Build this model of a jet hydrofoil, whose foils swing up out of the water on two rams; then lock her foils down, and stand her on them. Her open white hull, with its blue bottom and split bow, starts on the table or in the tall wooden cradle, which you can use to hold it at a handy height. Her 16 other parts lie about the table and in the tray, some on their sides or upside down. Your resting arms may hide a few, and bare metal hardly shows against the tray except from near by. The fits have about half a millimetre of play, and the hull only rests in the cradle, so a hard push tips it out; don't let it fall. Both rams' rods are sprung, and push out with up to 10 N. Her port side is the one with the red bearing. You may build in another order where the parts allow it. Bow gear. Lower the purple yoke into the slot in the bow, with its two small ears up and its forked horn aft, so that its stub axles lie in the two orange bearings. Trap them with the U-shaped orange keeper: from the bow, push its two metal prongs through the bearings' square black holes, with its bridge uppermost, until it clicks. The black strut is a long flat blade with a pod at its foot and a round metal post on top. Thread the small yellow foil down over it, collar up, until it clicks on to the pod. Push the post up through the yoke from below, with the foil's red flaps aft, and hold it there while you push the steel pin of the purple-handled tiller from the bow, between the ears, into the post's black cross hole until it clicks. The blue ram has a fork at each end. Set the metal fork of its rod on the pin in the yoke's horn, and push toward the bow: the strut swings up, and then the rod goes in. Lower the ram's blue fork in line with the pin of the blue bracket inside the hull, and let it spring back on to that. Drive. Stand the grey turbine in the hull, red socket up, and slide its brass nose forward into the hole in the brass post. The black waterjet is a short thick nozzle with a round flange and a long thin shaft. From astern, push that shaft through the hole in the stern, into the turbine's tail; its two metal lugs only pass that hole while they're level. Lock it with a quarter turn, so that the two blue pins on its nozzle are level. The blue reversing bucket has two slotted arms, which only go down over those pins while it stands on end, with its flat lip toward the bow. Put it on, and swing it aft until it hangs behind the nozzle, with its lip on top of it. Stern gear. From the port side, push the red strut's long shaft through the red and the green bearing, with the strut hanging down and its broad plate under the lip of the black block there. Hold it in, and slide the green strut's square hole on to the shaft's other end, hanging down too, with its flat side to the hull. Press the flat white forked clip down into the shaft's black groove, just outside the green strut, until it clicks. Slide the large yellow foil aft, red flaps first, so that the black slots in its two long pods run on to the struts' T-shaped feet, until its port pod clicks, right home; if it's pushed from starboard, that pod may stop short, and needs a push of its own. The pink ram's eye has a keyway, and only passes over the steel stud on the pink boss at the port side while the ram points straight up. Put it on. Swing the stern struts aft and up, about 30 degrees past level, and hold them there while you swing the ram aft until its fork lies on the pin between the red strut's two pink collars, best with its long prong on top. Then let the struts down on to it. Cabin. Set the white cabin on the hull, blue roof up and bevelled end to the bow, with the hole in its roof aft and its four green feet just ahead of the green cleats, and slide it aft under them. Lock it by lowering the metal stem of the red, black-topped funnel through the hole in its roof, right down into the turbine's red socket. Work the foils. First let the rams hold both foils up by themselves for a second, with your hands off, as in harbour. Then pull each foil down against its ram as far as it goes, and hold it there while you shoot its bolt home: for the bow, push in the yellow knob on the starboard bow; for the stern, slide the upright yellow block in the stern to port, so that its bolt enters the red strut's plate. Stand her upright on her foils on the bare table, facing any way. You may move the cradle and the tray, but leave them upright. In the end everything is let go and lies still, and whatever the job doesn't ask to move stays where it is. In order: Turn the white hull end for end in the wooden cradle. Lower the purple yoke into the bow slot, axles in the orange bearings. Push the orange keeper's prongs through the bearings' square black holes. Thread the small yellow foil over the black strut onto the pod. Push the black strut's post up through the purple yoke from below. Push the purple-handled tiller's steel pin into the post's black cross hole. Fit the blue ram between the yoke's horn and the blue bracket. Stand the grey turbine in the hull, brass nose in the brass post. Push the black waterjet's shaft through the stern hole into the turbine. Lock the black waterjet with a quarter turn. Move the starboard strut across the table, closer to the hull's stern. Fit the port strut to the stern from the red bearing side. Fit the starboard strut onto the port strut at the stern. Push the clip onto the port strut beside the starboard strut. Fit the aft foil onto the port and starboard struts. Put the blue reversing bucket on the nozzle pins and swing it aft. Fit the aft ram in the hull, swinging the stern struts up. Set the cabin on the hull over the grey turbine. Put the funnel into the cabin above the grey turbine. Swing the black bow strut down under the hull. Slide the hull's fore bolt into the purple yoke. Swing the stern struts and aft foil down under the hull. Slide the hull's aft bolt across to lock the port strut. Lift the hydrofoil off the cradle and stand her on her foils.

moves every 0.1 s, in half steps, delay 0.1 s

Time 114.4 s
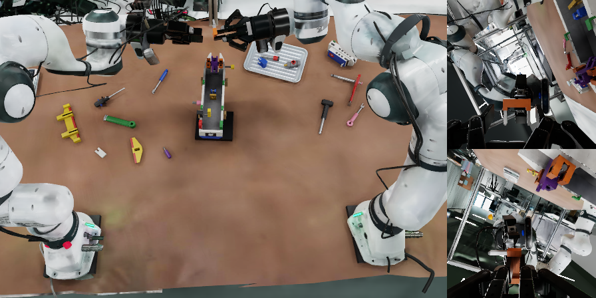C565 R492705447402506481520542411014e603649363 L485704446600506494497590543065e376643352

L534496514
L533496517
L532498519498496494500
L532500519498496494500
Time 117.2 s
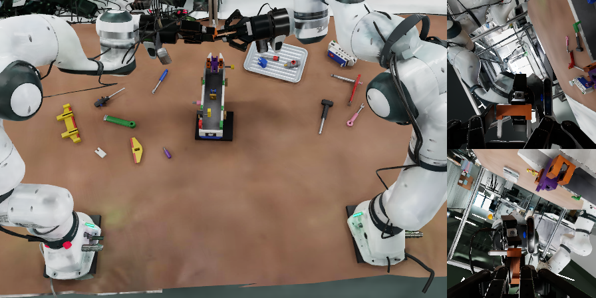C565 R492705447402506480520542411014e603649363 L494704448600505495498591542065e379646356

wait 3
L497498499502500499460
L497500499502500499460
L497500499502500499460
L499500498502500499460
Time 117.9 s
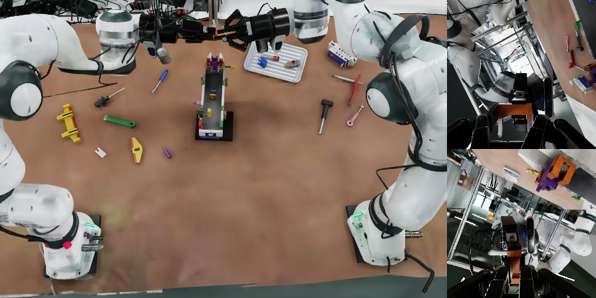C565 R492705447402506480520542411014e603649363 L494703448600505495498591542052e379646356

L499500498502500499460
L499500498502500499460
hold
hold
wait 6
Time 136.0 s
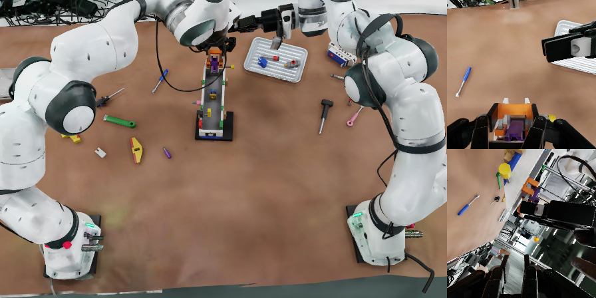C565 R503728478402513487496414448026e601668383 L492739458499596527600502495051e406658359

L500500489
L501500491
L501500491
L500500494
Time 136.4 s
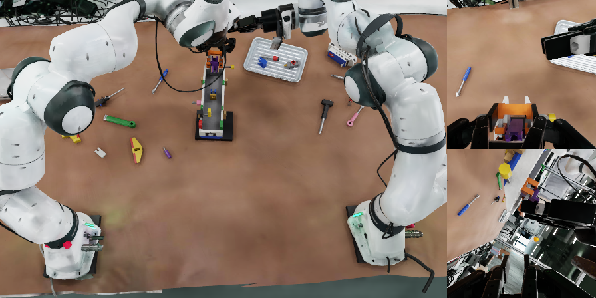C565 R503728478402513487496414448026e601668383 L492739458500596528600502495051e405657358

L500502494
L500502494
L500500494
L500500494
L500500494
L500500494
L500500494
L500500494
L500500494
L500500496
L500502496
L500502496
L500502496
L500500496
L500502496
L500502496
L500500496
L500502496
L500502496
L500500496
L500502496
L500502496
L499500498500500500525
L501498502500500500525
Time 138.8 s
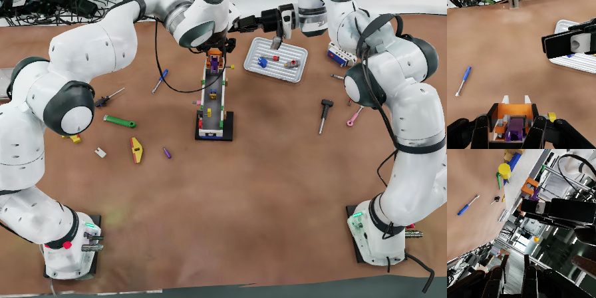C565 R503728478402513487496414448026e601668383 L492739457500596528600502495051e405657358

L501498502500500500525
L501498502500500500519
L501488502500496500507
L501478502499494498500
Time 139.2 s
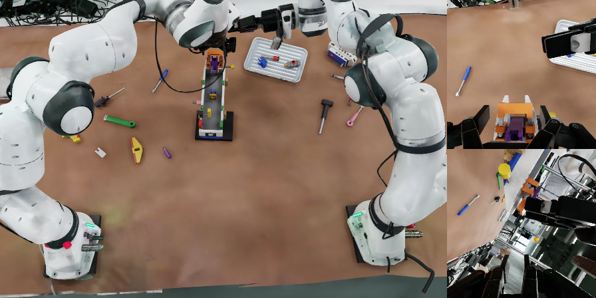C565 R503728478402513487496414448026e601668383 L492739457500596528600502495076e405657358

L500478500497478497500
L498482496494466496500
L503488497491456495500
L507494497491450493500
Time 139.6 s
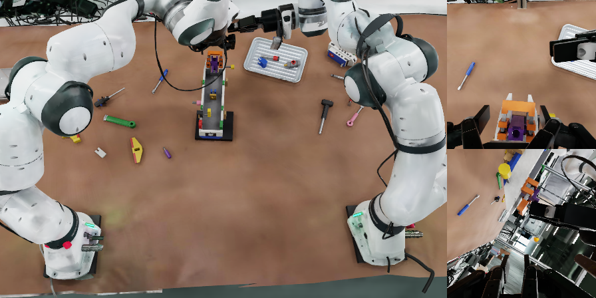C565 R503728478402513487496414448026e601668383 L491737456498596527600500507076e405656357

L513500499490448491500
L518504501489448489500
L520508502488448487500
L520510502488448487500
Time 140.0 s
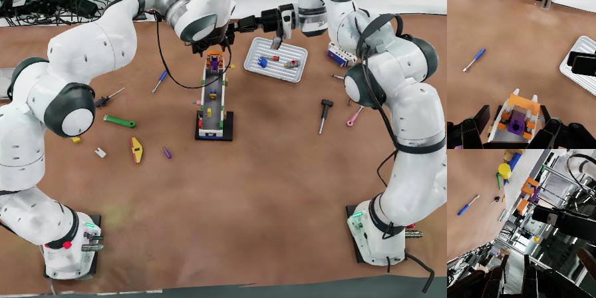C565 R503728478402513487496414448026e601668383 L489735455494597524594498533076e406657357

L520510502488448487500
L520508502489448489500
L522508502489448489500
L522506502489448489500
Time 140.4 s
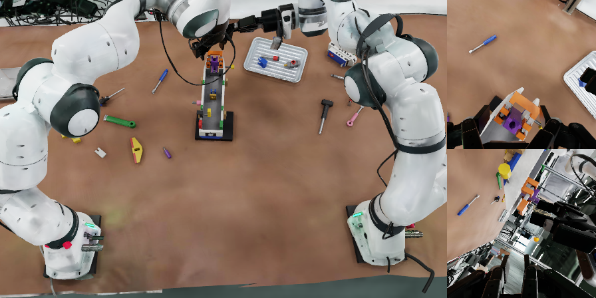C565 R503728478402513487496414448026e601668383 L489735454493598519582495557076e408659358

L522506502488450487500
L522506502487450488500
L520508502487448488500
L520508502489448489500
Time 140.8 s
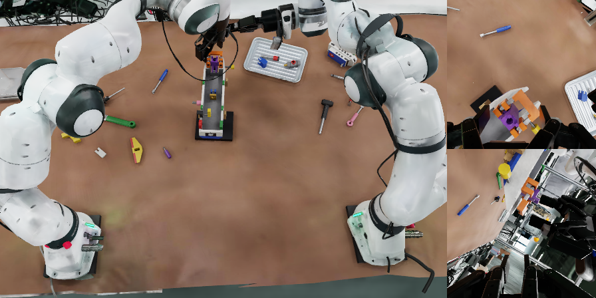C565 R503728478402513487496414448026e601668383 L490735453493599513563494577076e409661359

L522508502489448489500
L523508499489450489500
L523506497489450489500
L523504497489450489500
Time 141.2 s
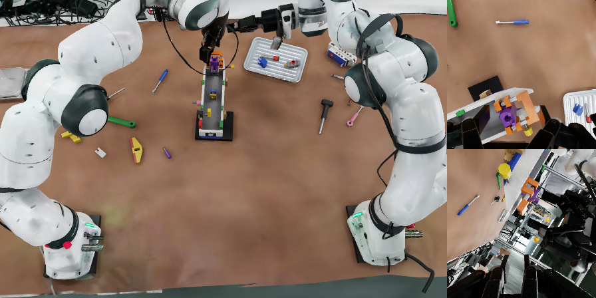C565 R503728478402513487496414448026e601668383 L490735453494600508540495592076e410663361

L521504498488448487500
L521506498488448487500
L520512501492460490500
L518518501493472492500
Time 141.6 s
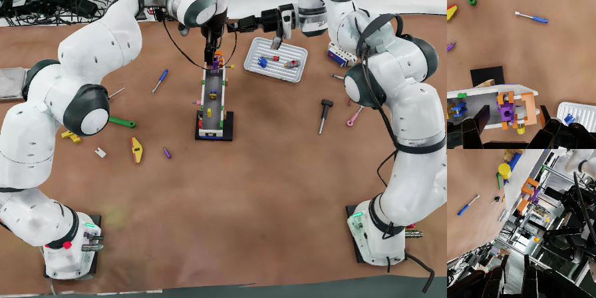C565 R503728478402513487496414448026e601668383 L490735452497600503514497599076e410664361

L520520501493484494500
L520524501494492496500
L519526503496496495500
L519520503496498495500
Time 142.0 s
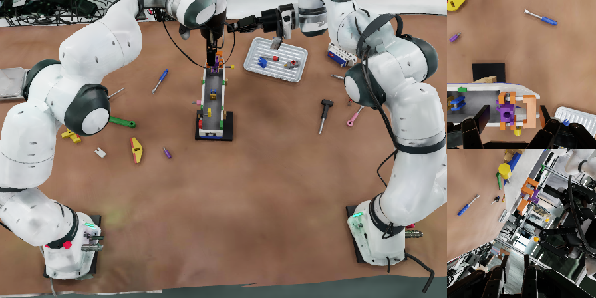C565 R503728478402513487496414448026e601668383 L490737452498600502504498600076e410664362

L519516503498500494500
L519512505498500494500
L519510505498500494500
L519510505498500494500
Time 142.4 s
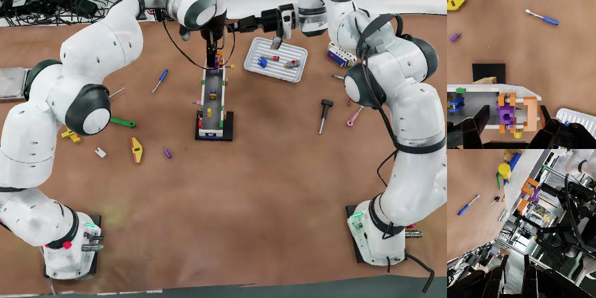C565 R503728478402513487496414448026e601668383 L490738452498600501504499600076e411665362

L519510505498500494500
L519510505498500494500
L519510505498500494500
L517508506
L516504507
L511500506
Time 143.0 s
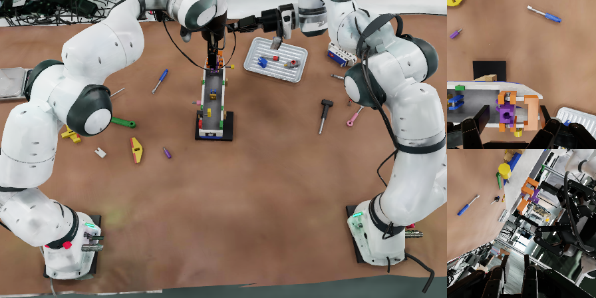C565 R503728478402513487496414448026e601668383 L491739451499600500503500600076e411665362

L509498507
L505496507
L504496505
L504498505
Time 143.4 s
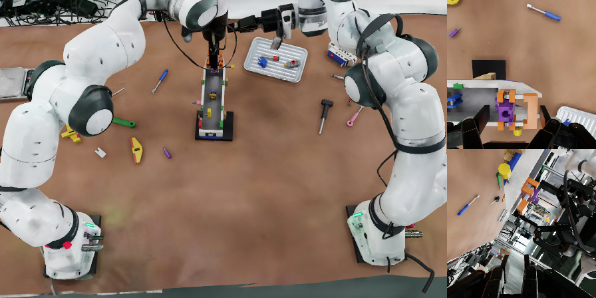C565 R503728478402513487496414448026e601668383 L492739452500600500503500600076e412666362

L504498505
L504498505
L504498505
L504498505
L504498505
L503498503
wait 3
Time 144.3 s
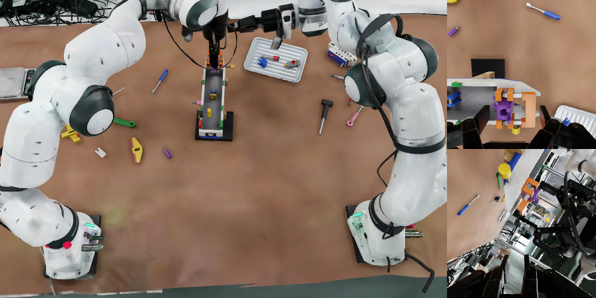C565 R503728478402513487496414448026e601668383 L493739452500600500503500600076e412666363

hold
L499498498500502500460
L497498499500502500460
L497500499500502500460
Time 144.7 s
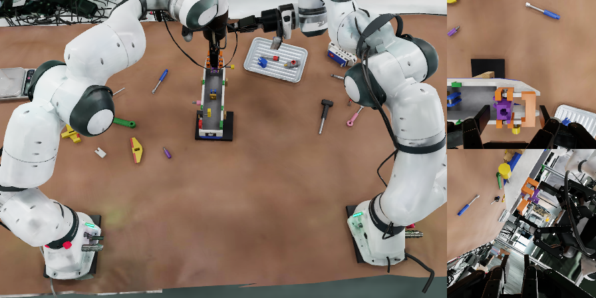C565 R503728478402513487496414448026e601668383 L493739452500600501503499600067e412666363

L497500499498502501460
L497502497498500501460
L496502502500500500460
L496502502500500500460
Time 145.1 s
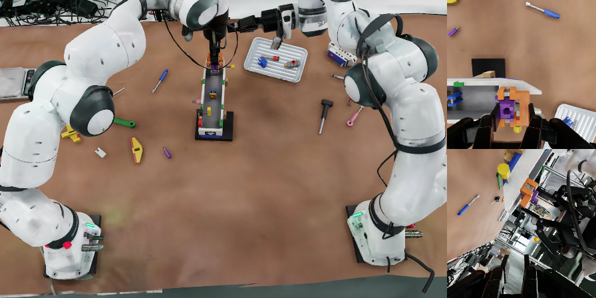C565 R503728478402513487496414448026e601668383 L493739452501600500504500600043e412666363

L496502502500500500460
L496502502
L496502502
L496502502
L496504502
L496504502
L496502502
L496502502
L496504502
L496504502
L496502502
L496502502
L496502502
L496504502
L496504502
L496502502
L496502502
L496504502
L496504502
L496504502
L496504502
L496504502
L496504502
L496504502
L496504502
L496502502
L496502502
L496502502500500500516
L496502502500500500516
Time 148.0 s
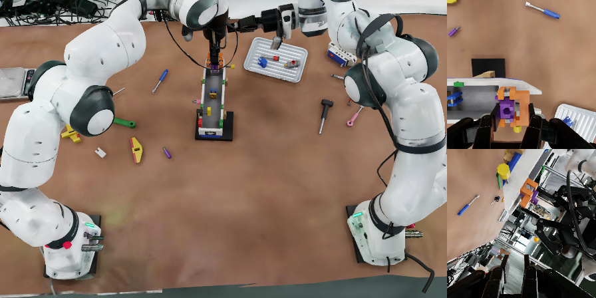C565 R503728478402513487496414448026e601668383 L493739452501600500504500600043e412666363

L496502502500500500516
L498502501500500500512
L503498497
L508494493
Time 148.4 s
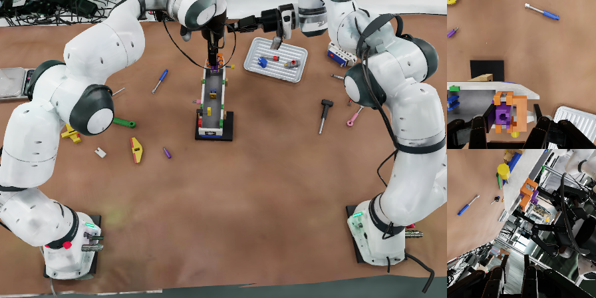C565 R503728478402513487496414448026e601668383 L491740453500600500504500600059e412666363

L510492492
L510490492
L510490492
L510490492
L510490492
L510490492
L510490492
L499452487500506500500
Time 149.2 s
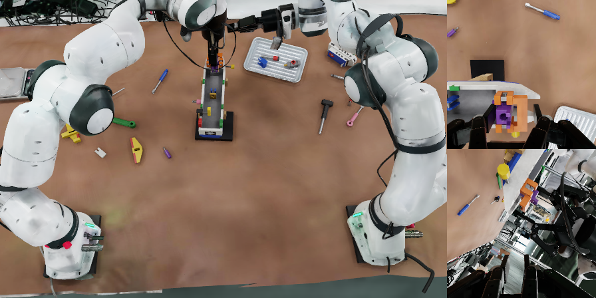C565 R503728478402513487496414448026e601668383 L492740453501600500504500600059e411666363

L489414483500510500500
L461432468499518498500
L439466456497524497500
L420510442492528497500
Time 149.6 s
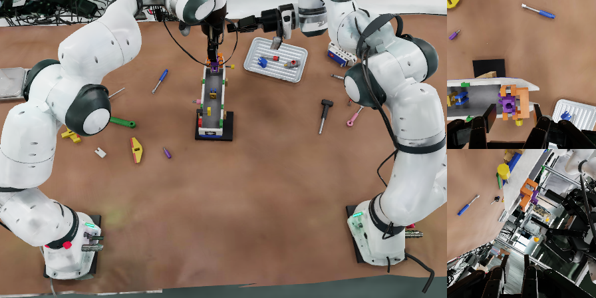C565 R503728478402513487496414448026e601668383 L492732452502600501510499599059e410663361

L431528448492522497500
L429542443492522497500
L429544438493524494500
L425546433493528494500
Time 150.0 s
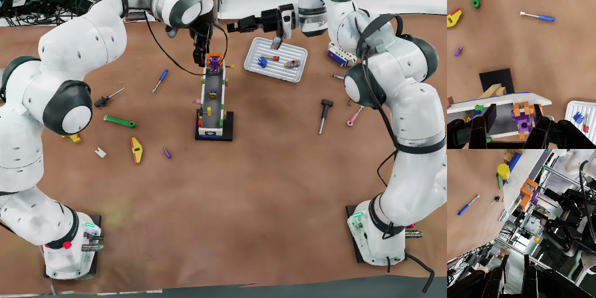C565 R503728478402513487496414448026e601668383 L483735447503600499523501597059e403654356

L438534443493522494500
L433532441493522494500
L431532442495524493500
L427538437495528493500
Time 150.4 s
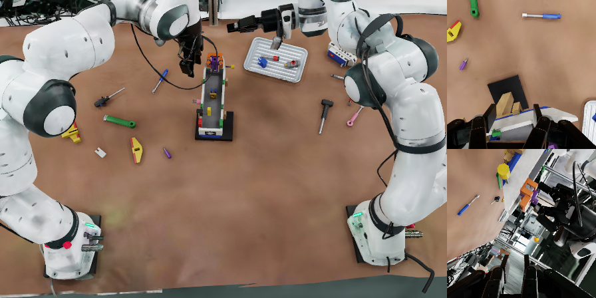C565 R503728478402513487496414448026e601668383 L474742440505600495536503593059e397648352

L439530447495520493500
L436532444495522493500
L434534443495524493500
L428538439495528493500
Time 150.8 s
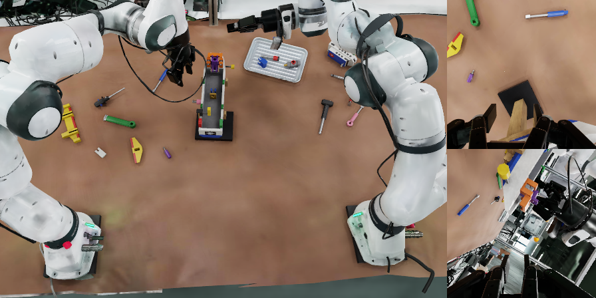C565 R503728478402513487496414448026e601668383 L465747434506600493548504588059e392644348

L442530448495520493500
L439530447497520493500
L437530446497524493500
L430536440497528493500
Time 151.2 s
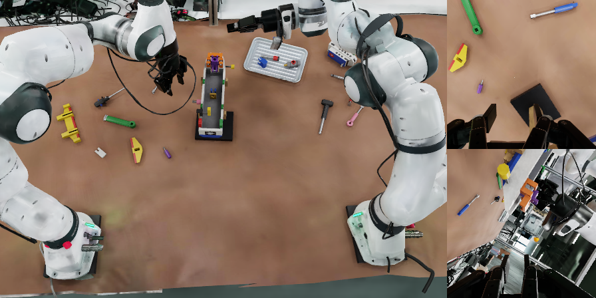C565 R503728478402513487496414448026e601668383 L457753428507599490559504580059e388641344

L443528450495520493500
L440528449495520493500
L438530448495524493500
L432536444497528493500
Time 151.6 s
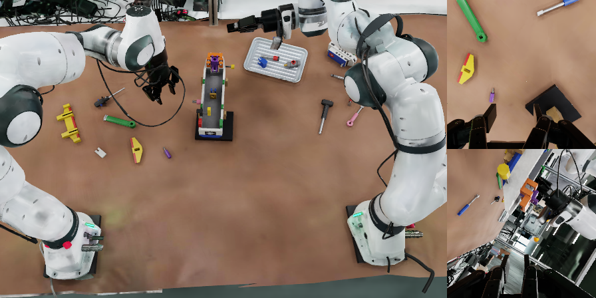C565 R503728478402513487496414448026e601668383 L448759422508599486570505572059e385639341

L445528451497520493500
L442528448497520493500
L438528448497522493500
L430534444497528493500
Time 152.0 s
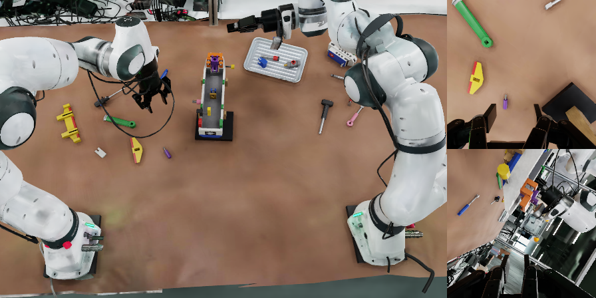C565 R503728478402513487496414448026e601668383 L440765416508598483579504562059e383638338

L443526454497520493500
L440528453497520493500
L438528450497522493500
L430534444497526493500
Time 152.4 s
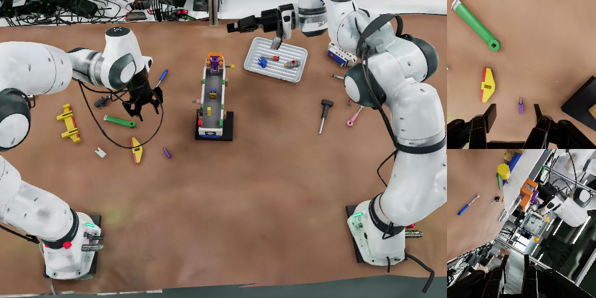C565 R503728478402513487496414448026e601668383 L431771410508598480586503550059e381637336

L443526454497520493500
L442528452497520493500
L445528455497520493500
L447528455500520494500
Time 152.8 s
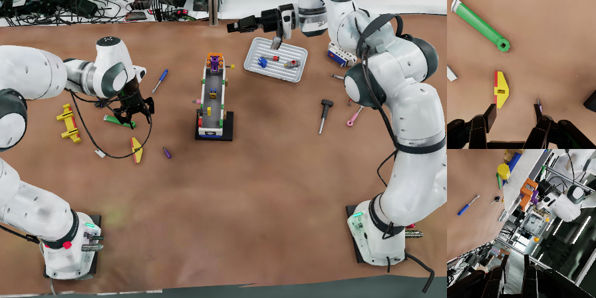C565 R503728478402513487496414448026e601668383 L422776404507597477592502538059e379637335

L451526459500516494500
L465516467500510494500
L477514475500506496500
L487514479
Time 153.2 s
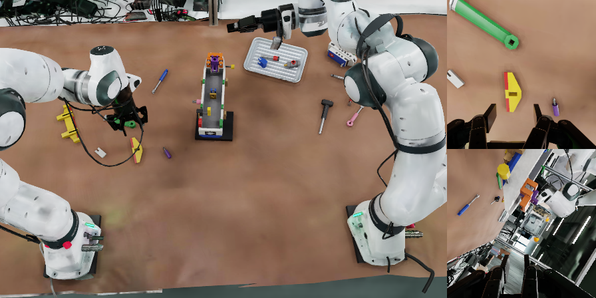C565 R503728478402513487496414448026e601668383 L416782399507597475595501530059e378636335

L493516483
L495518483
L498520484
L498520486
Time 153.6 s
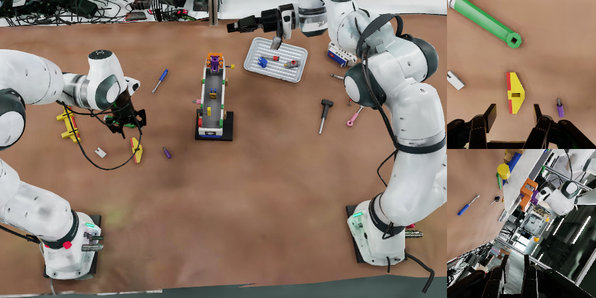C565 R503728478402513487496414448026e601668383 L415784398507597476596500528059e378636335

L501522487
L502524488
L503520490
L503516490
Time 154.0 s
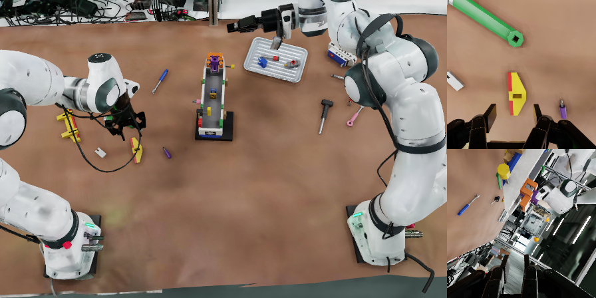C565 R503728478402513487496414448026e601668383 L414786397507597476596500529059e378637336

L505510491
L505508491
L506506493
L506506493
L503506492
L503506492
L503506492
L503506492
L503506492
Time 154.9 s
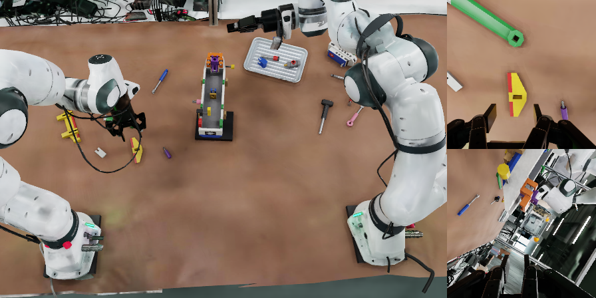C565 R503728478402513487496414448026e601668383 L414787397507597476596500529059e379637337

L504506494
L502504495
L504502498
hold
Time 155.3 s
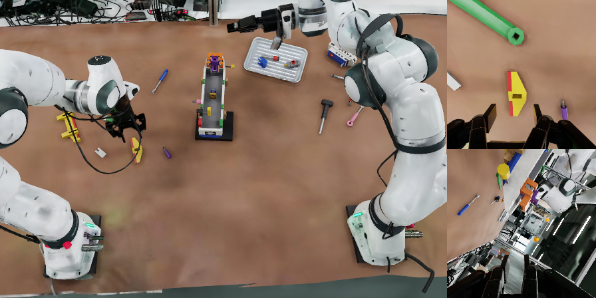C565 R503728478402513487496414448026e601668383 L415787396508597476596500529059e379637337

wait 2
L504522494498502501506
L506544489498502501506
L504542490498502501506
L504550488
L504546488
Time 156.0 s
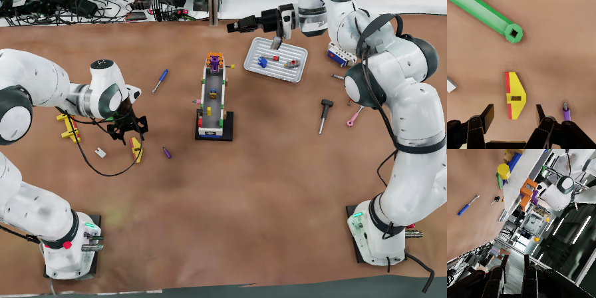C565 R503728478402513487496414448026e601668383 L415792395507597475596500528065e380638340

L503542490
L503538490
L503530492
L503524492
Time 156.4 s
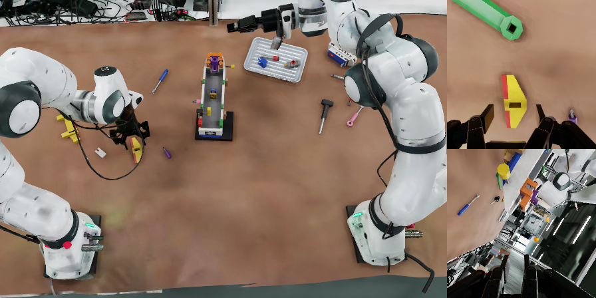C565 R503728478402513487496414448026e601668383 L416798393507597475596500528065e382640345

L502520495
L502518495
L502518495
L501518493
